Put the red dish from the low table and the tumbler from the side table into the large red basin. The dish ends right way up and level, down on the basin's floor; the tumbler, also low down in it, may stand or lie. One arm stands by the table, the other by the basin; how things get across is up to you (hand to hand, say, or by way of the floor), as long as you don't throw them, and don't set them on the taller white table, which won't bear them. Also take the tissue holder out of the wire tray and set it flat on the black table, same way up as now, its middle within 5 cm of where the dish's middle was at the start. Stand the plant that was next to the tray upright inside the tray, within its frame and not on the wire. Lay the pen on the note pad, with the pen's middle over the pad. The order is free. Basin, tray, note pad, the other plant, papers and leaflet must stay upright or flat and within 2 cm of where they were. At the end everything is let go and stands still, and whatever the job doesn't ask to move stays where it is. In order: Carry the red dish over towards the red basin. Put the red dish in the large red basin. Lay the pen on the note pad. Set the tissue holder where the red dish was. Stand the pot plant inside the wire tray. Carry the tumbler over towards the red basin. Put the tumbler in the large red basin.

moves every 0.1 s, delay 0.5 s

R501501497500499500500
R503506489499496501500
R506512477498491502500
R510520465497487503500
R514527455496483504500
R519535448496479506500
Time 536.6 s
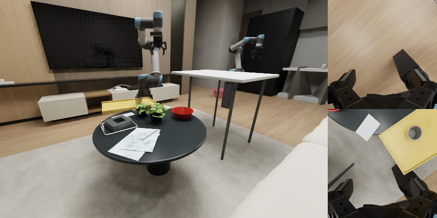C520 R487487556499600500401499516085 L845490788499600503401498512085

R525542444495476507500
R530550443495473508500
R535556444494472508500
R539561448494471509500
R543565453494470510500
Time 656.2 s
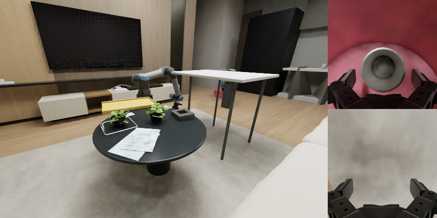C520 R541691736479595478549491413085 L860689999517595474416500445085

L498490500
hold
hold
L499502498
L499502498
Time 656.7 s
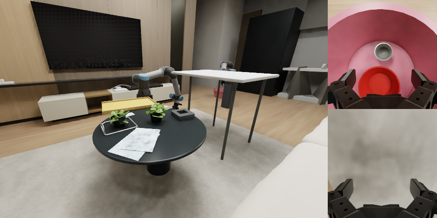C520 R541691736479595478549491413085 L854639999517595474416500445085

hold
hold
hold
hold
hold
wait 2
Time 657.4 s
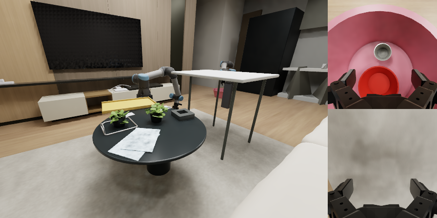C520 R541691736479595478549491413085 L853638999517595474416500445085

hold
hold
hold
hold
hold
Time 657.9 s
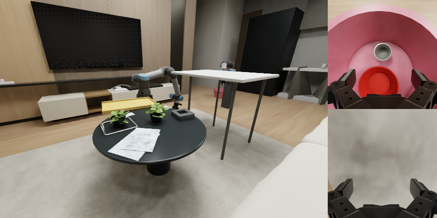C520 R541691736479595478549491413085 L853638999517595474416500445085

hold
hold
hold
hold
hold
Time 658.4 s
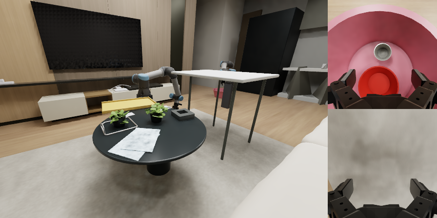C520 R541691736479595478549491413085 L853638999517595474416500445085

done
